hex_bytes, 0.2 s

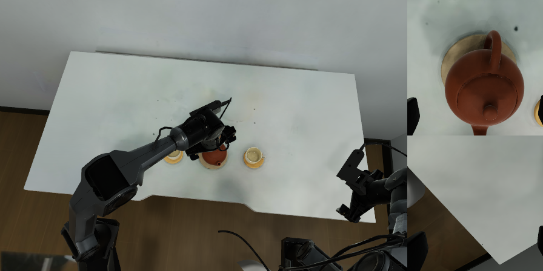R 436 745 87, 1 100 2, 65 -2 76, 99. L 31 776 251, 6 100 5, 90 -8 43, 99. Camera 872, 1 94 35, 100 -1 0

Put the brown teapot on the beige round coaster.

8008008008008008000018E36FA7AF82E812800000
